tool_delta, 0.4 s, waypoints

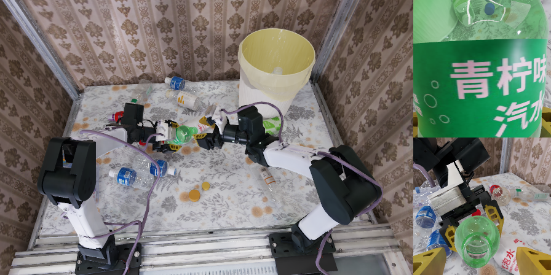R -37 654 456, -92 22 33, 34 0 94, 57. L -120 752 485, 87 47 18, 1 33 -94, 58. Camera 860, -2 84 54, 100 2 0

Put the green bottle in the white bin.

R488495523504497501501 L500500500500500500460
